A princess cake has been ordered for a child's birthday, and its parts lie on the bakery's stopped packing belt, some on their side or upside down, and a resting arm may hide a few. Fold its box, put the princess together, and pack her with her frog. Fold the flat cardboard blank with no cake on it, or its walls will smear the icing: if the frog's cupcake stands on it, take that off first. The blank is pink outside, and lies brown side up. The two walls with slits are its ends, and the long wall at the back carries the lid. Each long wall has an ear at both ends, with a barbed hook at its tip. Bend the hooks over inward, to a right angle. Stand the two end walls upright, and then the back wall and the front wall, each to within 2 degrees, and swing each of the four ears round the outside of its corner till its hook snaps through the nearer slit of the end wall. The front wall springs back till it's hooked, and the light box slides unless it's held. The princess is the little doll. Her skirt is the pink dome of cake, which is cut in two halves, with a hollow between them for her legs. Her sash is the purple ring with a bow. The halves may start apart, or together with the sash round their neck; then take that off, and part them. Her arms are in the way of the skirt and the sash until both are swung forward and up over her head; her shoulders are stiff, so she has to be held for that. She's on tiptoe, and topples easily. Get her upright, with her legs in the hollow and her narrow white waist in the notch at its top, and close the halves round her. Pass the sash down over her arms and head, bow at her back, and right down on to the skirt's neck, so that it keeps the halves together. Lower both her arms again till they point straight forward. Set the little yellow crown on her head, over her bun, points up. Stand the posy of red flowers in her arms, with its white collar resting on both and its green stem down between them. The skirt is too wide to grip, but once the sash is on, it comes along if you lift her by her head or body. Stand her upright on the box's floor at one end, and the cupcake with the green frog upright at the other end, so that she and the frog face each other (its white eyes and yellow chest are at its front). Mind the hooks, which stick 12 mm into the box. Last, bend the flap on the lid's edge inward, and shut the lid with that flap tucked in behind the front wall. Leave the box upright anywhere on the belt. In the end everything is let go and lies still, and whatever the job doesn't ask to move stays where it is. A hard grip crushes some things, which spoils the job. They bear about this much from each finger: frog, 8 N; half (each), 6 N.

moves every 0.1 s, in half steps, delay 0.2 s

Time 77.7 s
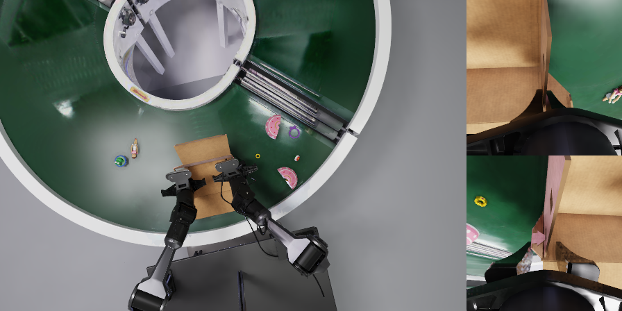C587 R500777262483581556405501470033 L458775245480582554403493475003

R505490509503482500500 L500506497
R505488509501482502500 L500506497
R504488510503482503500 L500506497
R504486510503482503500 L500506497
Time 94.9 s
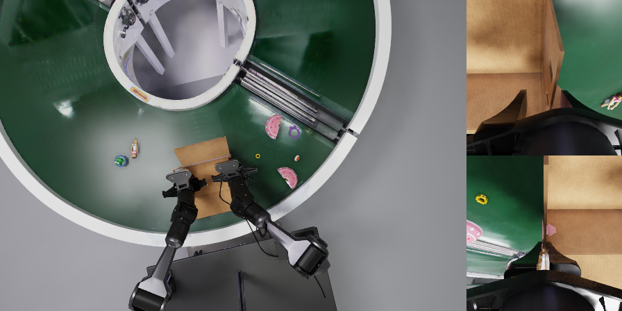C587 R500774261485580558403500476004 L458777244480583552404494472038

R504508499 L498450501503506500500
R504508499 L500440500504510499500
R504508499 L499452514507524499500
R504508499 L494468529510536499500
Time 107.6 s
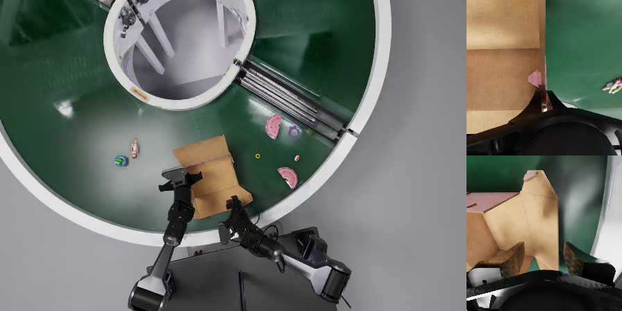C587 R499778215470592527520533408056 L454775251479574564404497471005

R496554495492500497500
R498546494492502499500
R500544494492504499500
R499544496492504499500
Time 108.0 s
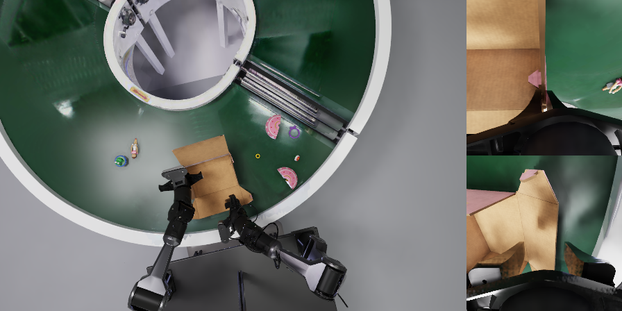C587 R498783215471592525526533409056 L454775251479574564404497471005

R499546496490504498500
R500546497490504498500
R500544497492506499500
R500538494492506499500
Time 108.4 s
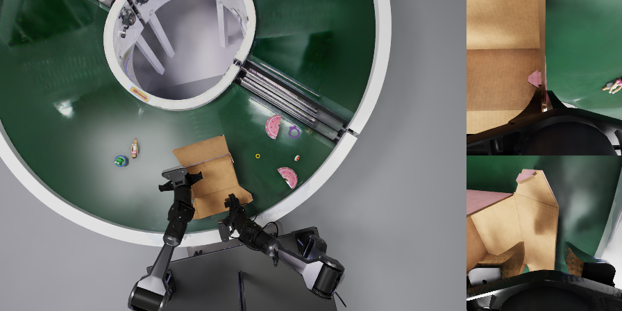C587 R498785216470592525526533409056 L454775251479574564404497471005

R502532493492506499500
R502528493492506499500
R502528493493506498500
R502528493493506498500
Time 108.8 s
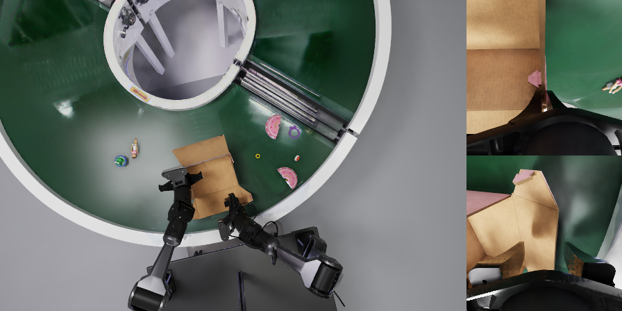C587 R498787216470592525527533409056 L454775251479574564404497471005

R502528493492506499500
R502524493493504498500
R502514496494504500500
R502506499
hold
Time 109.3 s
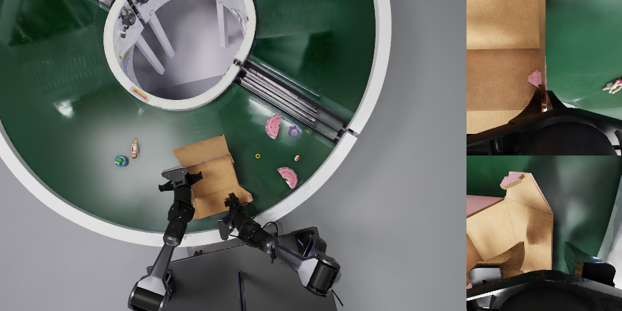C587 R498790216471593523525530408056 L454775251479574564404497471005

hold
hold
R503492516501494502500
R508482533500488503500
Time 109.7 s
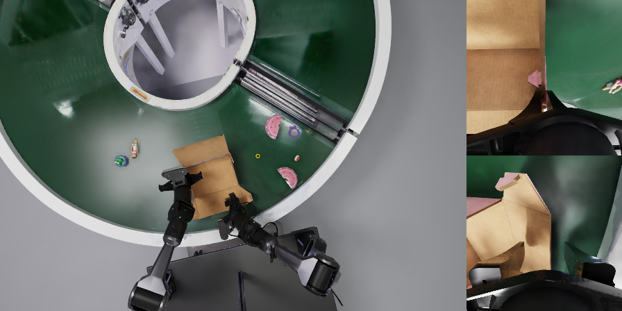C587 R498790215471593522524530408056 L454775251479574564404497471005

R502464538498488510489
R492448533498488515489
R484440530490490519488
R482438534486492520493
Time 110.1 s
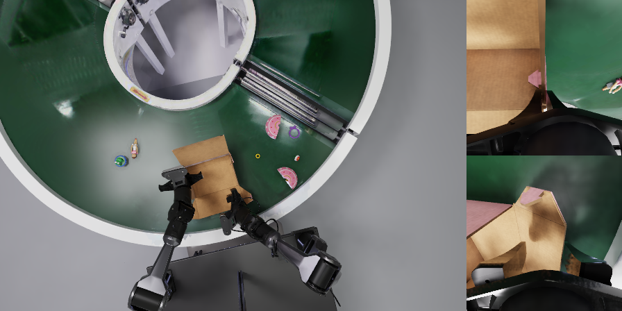C587 R499789220469593520527528408049 L454775251479574564404497471005

R480444538483494520487
R481456536483494517490
R484468527483494514495
R488478516488496511500
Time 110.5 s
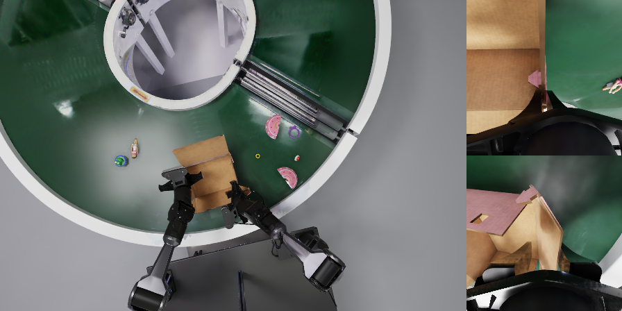C587 R497781226459591511528524407034 L454775251479574564404497471005

R489482512482496507490
R489484509478496506490
R489484509476498505495
R490484506476498505500
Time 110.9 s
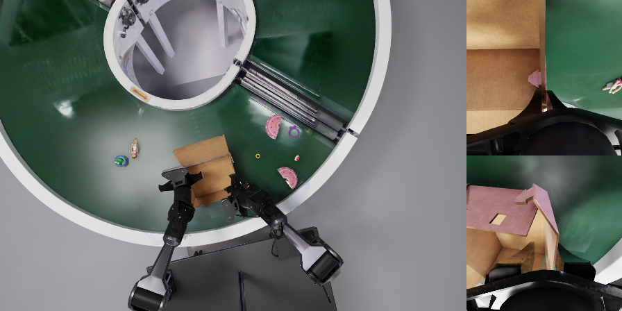C587 R496779230455589504529519406024 L454775251479574564404497471005

R490484504467498505491
R491484502459498504491
R493484495467498505491
R494484490480498504494
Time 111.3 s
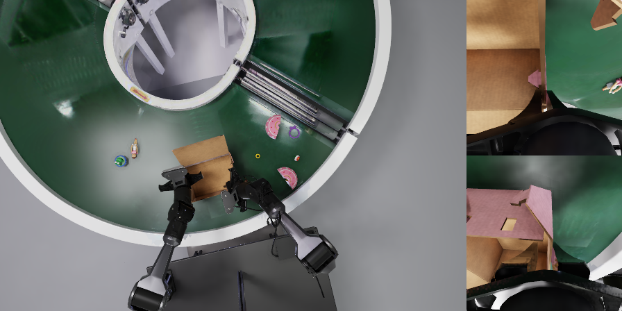C587 R495779233455589493528506404016 L454775251479574564404497471005

R494482490491498505500
R492482494494500505500
R492482494494500505500
R492482494494500505500
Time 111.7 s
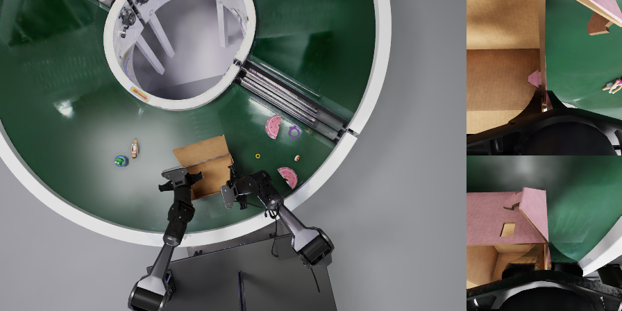C587 R495780233456588484529497404007 L454775251479574564404497471005

R493482495497500505500
R492484497
R493486498
R496488498
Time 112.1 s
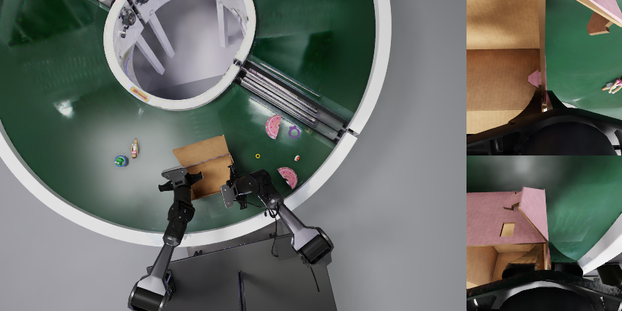C587 R495779233455588482529496404007 L454775252479574564404497471005

R496490498
R499492498
R499494498
hold
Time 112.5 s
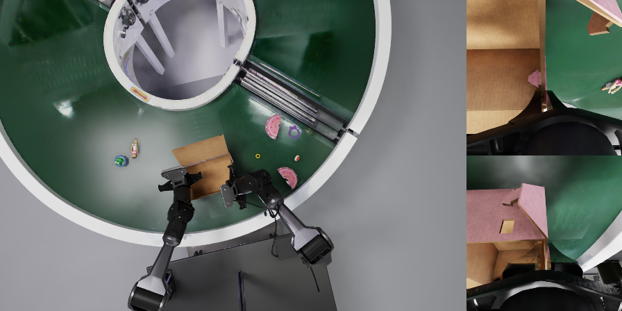C587 R494778233454587482529495404007 L454775252478574564404497471005

hold
hold
hold
R502502499500500500492
R502502499500500500492
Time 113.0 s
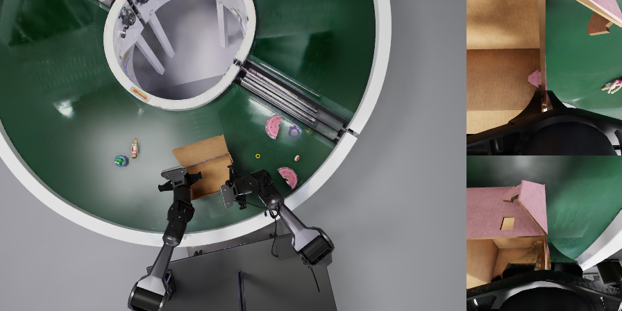C587 R494778233454587482529496404007 L454775252478574564404497471005

hold
hold
hold
hold
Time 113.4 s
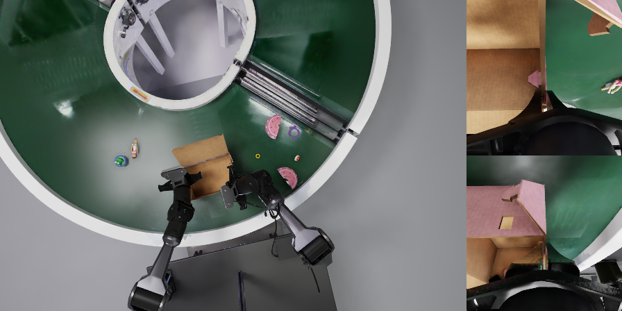C587 R494777232454587482531497405002 L454775252478574564404497471005

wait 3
L503500500500500500534
L501500502500500500534
L501498502502498499525
R502504496 L501492507505496496506
R503504495 L501490507505496496500
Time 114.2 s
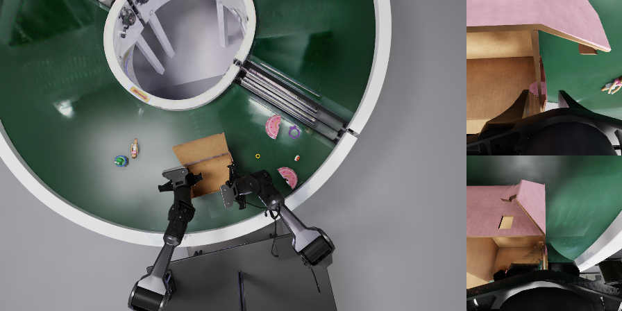C587 R494777233453587484528497404002 L454776251478575563404494473035

R503504495 L502492506505496496500
R503504495 L502492506
R503504495 L502492506
R502504496 L504494505
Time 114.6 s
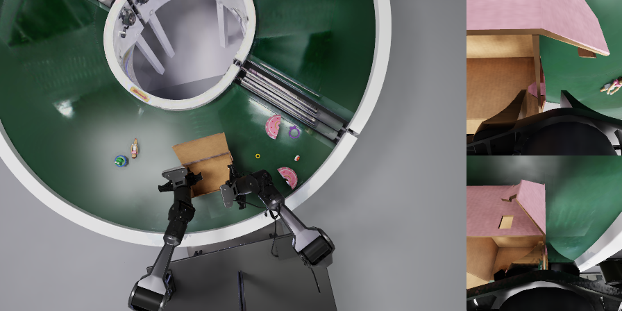C587 R494777234453587484527497404002 L454776251477575563404495471038

R502504496 L504478505
R502502496 L503462503
R502502496 L502444493502498499500
R500502497 L503432479500494497500
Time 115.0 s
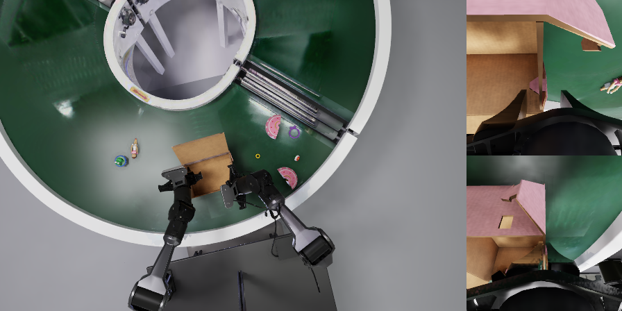C587 R494777233453587484528497404002 L454775252477574563404496471038

L510450451500486494500
L518472429501480492500
L518494426501478492500
L514506424499476493512
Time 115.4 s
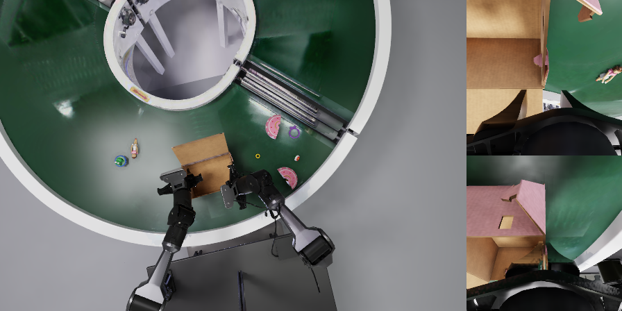C587 R494777233453587483529497404002 L456766248476573564406498467038

L509508428500476494512
L506508437499480496506
L501510446499482498511
L497514454497484500510
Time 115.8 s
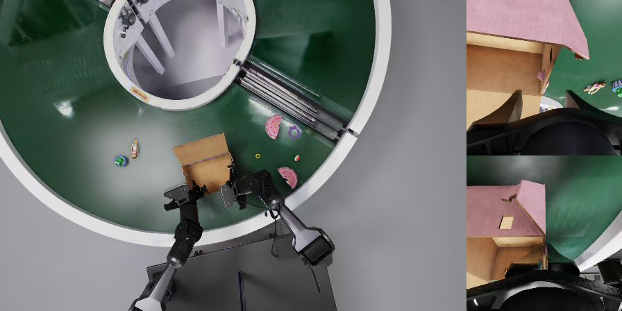C587 R494777233453587483529497404002 L460765237474574562410504456049

L494516460498486501506
L491516465497488503500
L489516470497490505500
L486514478495492507500
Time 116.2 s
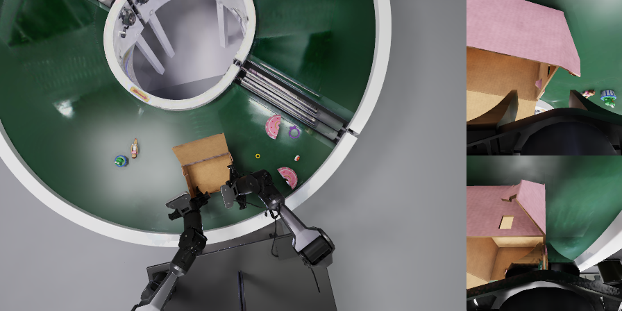C587 R494777233453587483529497404002 L462765230472574561414509450059

L486516481495494507508
L486520481495494507508
L486522481495492507505
L486522481497492508500
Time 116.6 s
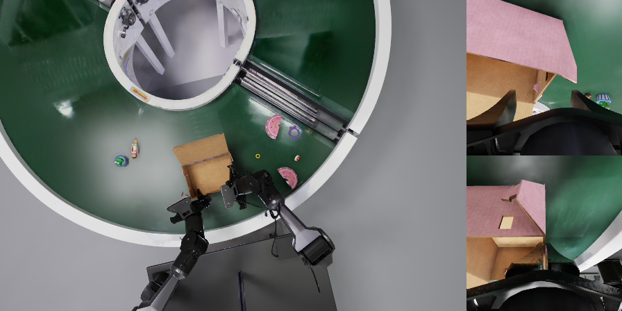C587 R494777233453587483529497404002 L463766228472575560416510447065

L484518485497494508500
L484516488495496510500
L482512492495498510500
L482510492495498510500
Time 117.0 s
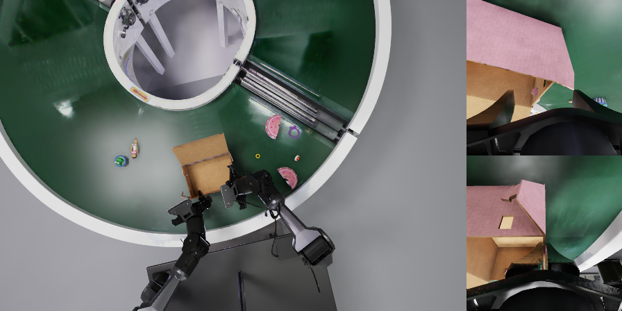C587 R494777233453587483529497404002 L464768226471574560417511445067

L483510493495498510500
L482510492495498510500
L485510492497498508500
L488508495497498505500
L493506498
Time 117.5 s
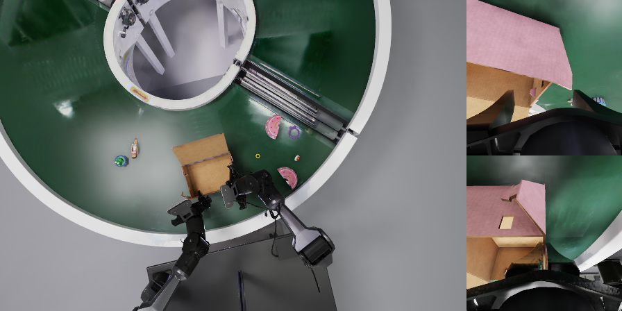C587 R494777233453587483529497404002 L463768226469574559417510445067

L497504500
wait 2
L498514501
L498524504498502501500
L498534507
L502536509
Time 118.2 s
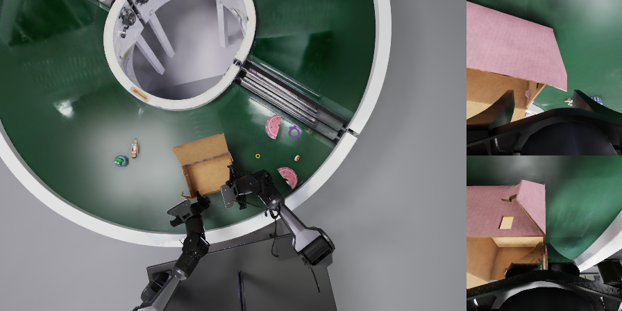C587 R494777233453587483529497404002 L462769225467574558417507445067

L502524509
L501512507
L497508508498504501500
L495508512497506503500
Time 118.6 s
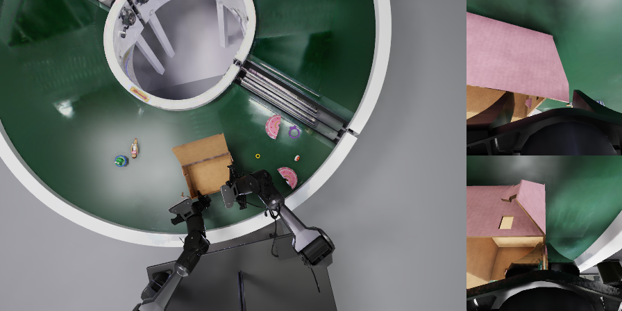C587 R494777233453587483529497404002 L462774226468574559416507446067

L495510515495516510494
L496508517493526514494
L498504515493532514483
L496502514495536512486
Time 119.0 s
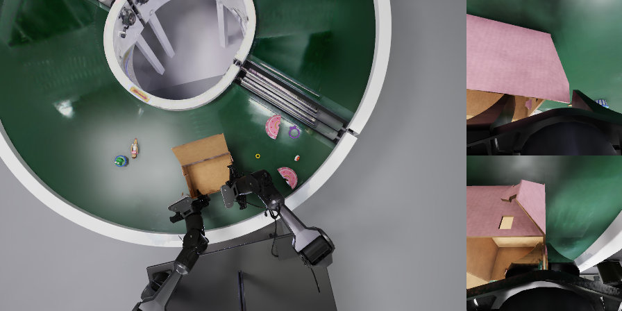C587 R494777233453587483529497404002 L461774227469574559414503450064

L499502514495528507479
L502500514498520501486
L505498512499510496492
L508498509502506493472
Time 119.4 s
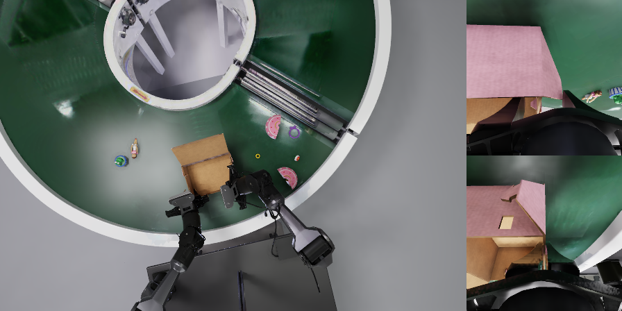C587 R494777233453587483529497404002 L459775230472573562406494465039

L508498506502502493473
L512498505502502493486
L507498502500500494500
L504498502
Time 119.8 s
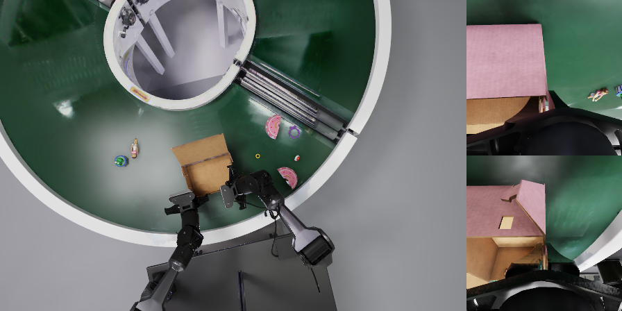C587 R494777233453587483529497404002 L460775231475574563405494469009

hold
L503498500500498497493
L501498502500500497493
hold
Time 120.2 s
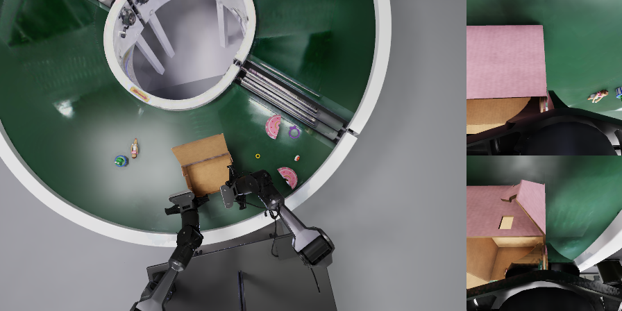C587 R494777233453587483529497404002 L460775231476574563405495469006

hold
hold
L500500500
L500502500
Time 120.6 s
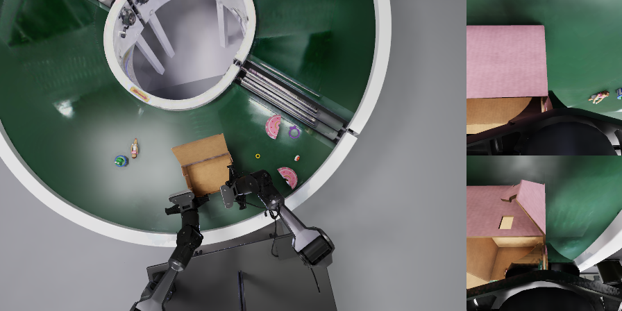C587 R494777233453587483529497404002 L460775231476574562405496469005

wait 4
R500500500500500500536
R500502500500500500536
R500500500500500500525
R498498501500500500506
hold
hold
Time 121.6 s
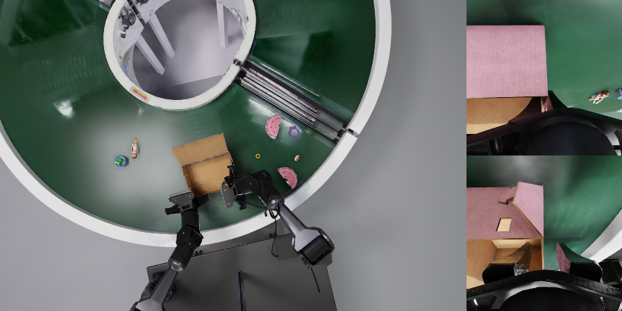C587 R494778233454587482529496404036 L460775231476574563405496469005

R500496503
R500498503
R498498501
R498480501
R498466501
R498452501501506502500
R501444502501512502500
R503452503503526503500
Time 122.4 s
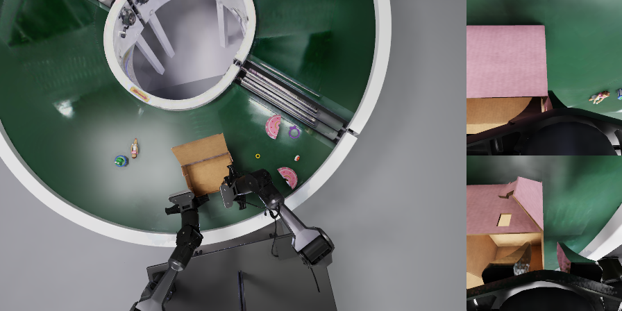C587 R494775233453587482528495404037 L460775231477574563405496469005

R503464503504536505500
R502474506504544505500
R499482508505548506500
R501486510505550506500
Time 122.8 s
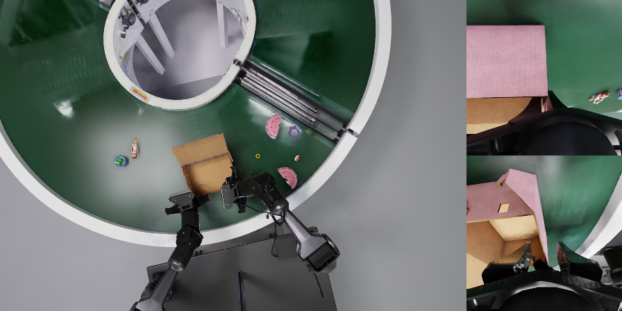C587 R495769232451586487515494401037 L460775231477574563405496469005

R503488513505552506500
R506490516505552506506
R507490520508552506506
R508490522509550508506
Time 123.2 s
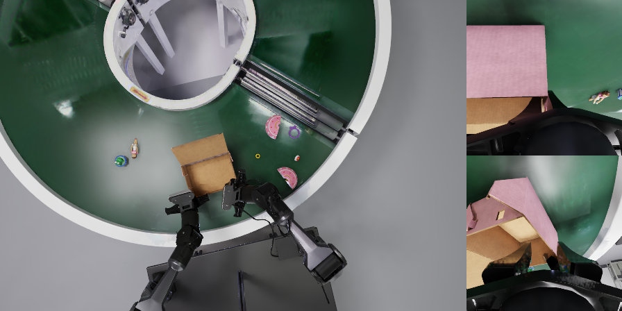C587 R496767232448586500488493401038 L460775231477574563405496469005

R507490523509550508500
R505490524509548508505
R505490524511548506500
R505488527512546508505
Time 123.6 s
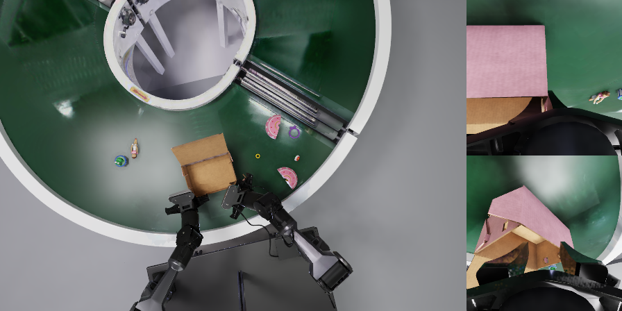C587 R498767233450586513462492408046 L460775231477574563405496469005

R505486527514544509500
R502486527514542509500
R500484527516542510500
R498484528516540510506
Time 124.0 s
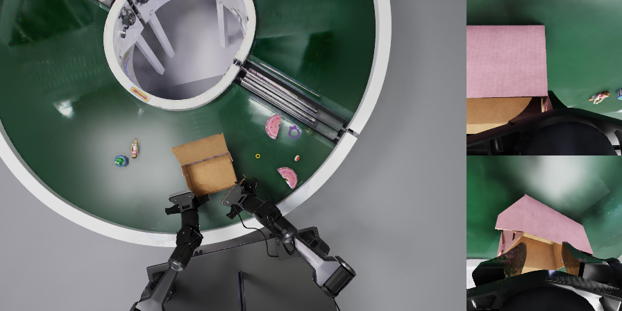C587 R501768233456586525439491422051 L460775231477574563405496469005

R498482528516538510506
R497482527516536510506
R494482524516534510500
R494484521516532510500
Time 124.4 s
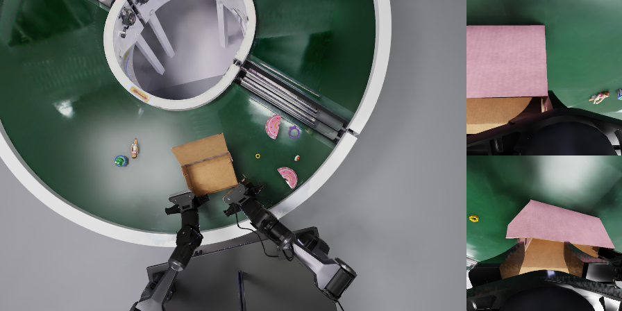C587 R503768235464586536420492440057 L460775231477574563405496469005

R496488520515532508500
R496492520514530507506
R496494520514528504506
R493498519513526502505
